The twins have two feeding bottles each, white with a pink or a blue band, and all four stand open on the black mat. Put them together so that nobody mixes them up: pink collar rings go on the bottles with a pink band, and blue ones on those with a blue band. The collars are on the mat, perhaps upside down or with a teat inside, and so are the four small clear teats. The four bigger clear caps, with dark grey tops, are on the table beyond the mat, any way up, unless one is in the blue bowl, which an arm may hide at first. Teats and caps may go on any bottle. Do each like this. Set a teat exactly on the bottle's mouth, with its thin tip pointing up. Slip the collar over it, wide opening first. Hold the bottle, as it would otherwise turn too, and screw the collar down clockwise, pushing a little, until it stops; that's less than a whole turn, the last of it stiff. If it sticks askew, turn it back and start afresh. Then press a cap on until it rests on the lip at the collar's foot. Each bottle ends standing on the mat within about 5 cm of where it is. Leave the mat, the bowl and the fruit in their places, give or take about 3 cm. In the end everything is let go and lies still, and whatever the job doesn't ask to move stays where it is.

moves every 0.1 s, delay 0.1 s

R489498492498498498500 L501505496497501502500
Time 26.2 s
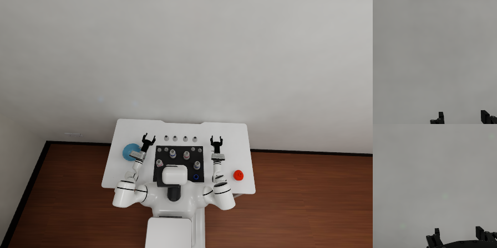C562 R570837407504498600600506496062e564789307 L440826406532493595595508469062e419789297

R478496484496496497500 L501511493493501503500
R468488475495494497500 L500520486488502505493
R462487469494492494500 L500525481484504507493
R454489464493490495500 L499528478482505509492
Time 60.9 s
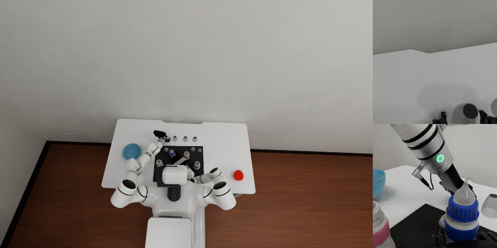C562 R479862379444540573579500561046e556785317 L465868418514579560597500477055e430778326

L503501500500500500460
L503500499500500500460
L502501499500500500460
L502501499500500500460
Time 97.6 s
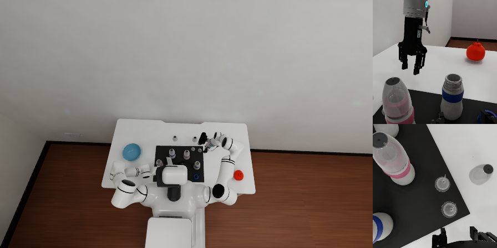C562 R547855385481598509539499592043e567730346 L512851349585547523526500403061e405773320

hold
hold
hold
R493506502
R486512505
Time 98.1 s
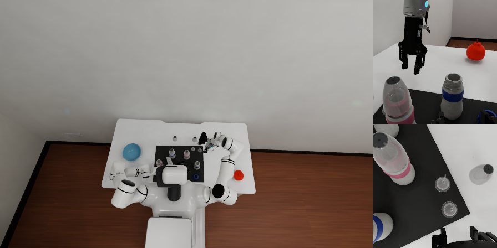C562 R547856386481598509539499592043e567731346 L512851349585547523526500403061e405773319

R480519505
R479523505
R485524501
R491524498
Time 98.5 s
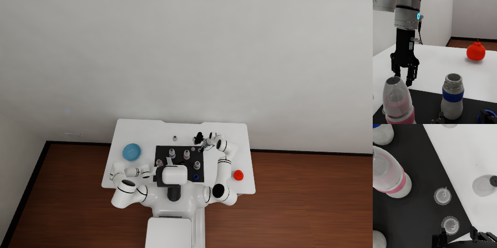C562 R540863389481598510539499592043e561739347 L512851349585547523526500403061e405773319

R496519498
R496514498
R498507499499500500460
R499502499499500500460
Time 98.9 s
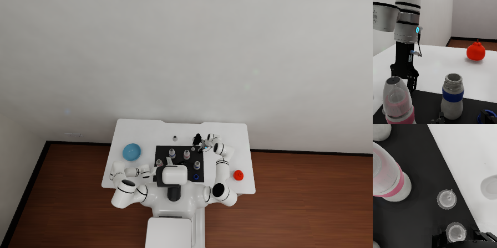C562 R538869389481598509539499592036e559747346 L512851349585547523526500403061e405773319

R500500500500500500470
R500500499500500499479
R500500500500500500479
R501500500500500500479
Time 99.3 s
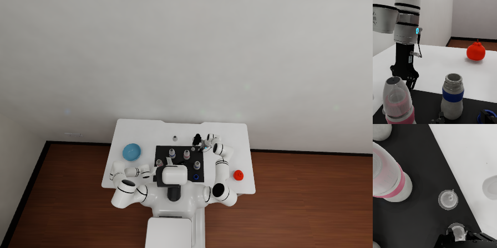C562 R538870389481598508539500592022e558748346 L512851349585547523526500403061e405773319

R500488498
R499475496
R498461488502496500490
R497455478503494499490
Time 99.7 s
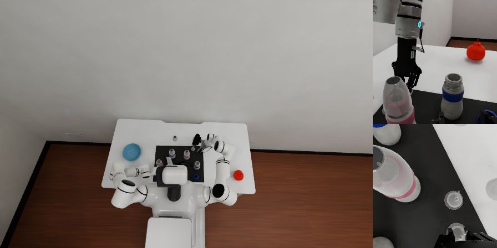C562 R537864385480598507538501592022e559739347 L512851349585547523526500403061e405773319

R493453466502492500490
R492453465503491500490
R493456459502490500490
R492458457501490500490
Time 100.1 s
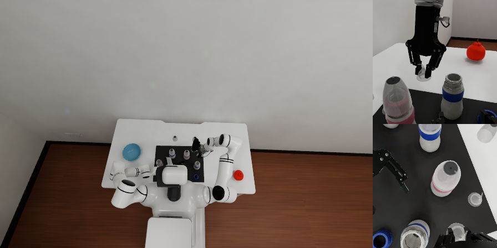C562 R533847368479598505526500596022e561716346 L512851349585547523526500403061e405773319

R494468463501492500490
R494477469501493500490
R498495484501496500490
R499509497
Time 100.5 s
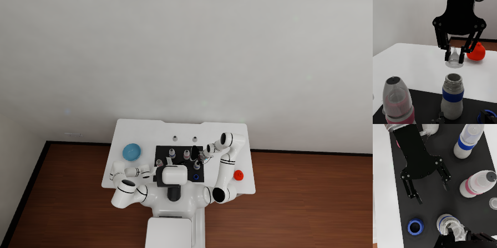C562 R530836353479598503515500599022e560703342 L512851349585547523526500403061e405773319

R500510502
R500504500
hold
hold
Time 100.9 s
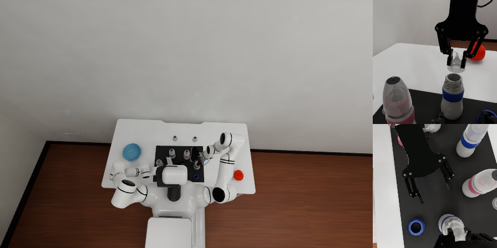C562 R530838353479598503515500599022e560705343 L512851349585547523526500403061e405773319

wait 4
R499505501
R499511501
R499512499
R499509498
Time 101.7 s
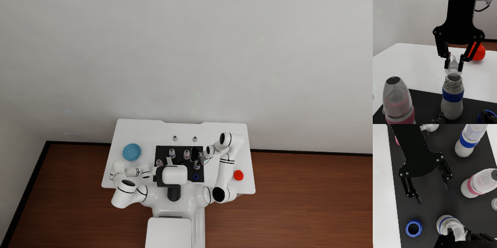C562 R530841354479598504515499599022e560707343 L512851349585547523526500403061e405773319

R499507499
R500506499
R500504499500500499518
R500502499500500499518
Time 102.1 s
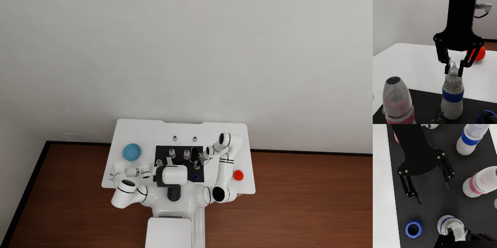C562 R530843354479598504515499599022e560710344 L512851349585547523526500403061e405773319

R500501499500500500515
hold
hold
hold
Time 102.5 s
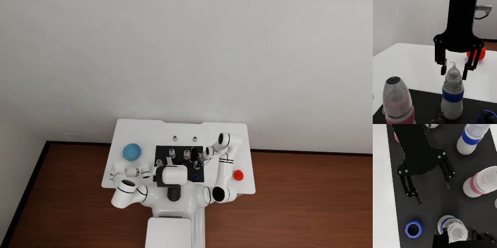C562 R530844353479598504515499599038e559710344 L512851349585547523526500403061e405773319

hold
R501486499499500499500
R501473498
R507459493499500493505
R512452485498500487505
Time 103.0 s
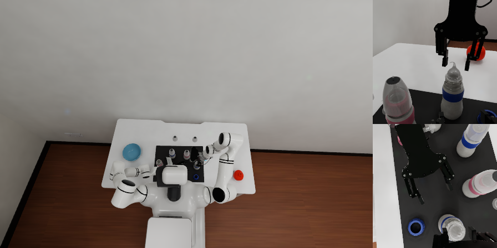C562 R531837352482598503515500599039e556703341 L512851349585547523526500403061e405773319

R512463475498497483508
R515479467498495481505
R509519468498493489508
R502551478500492498506
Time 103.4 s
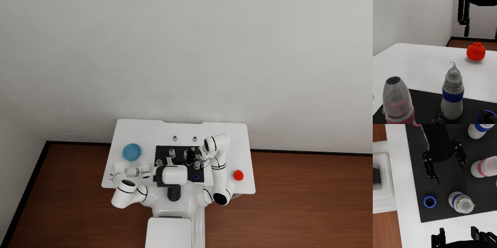C562 R536826342503600499512500599048e537691333 L512851349585547523526500403061e405773319

R500562479500494502506
R501559476499494502500
R500545482499495502500
R500532487499497501500
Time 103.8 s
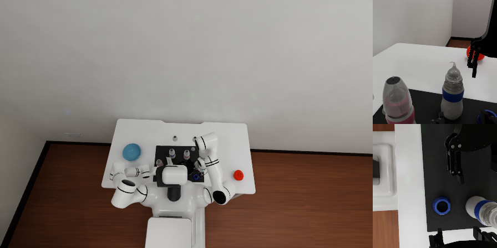C562 R535848335501600501504499600054e529710341 L512851349585547523526500403061e405773319

R501516494
R501506497
hold
hold
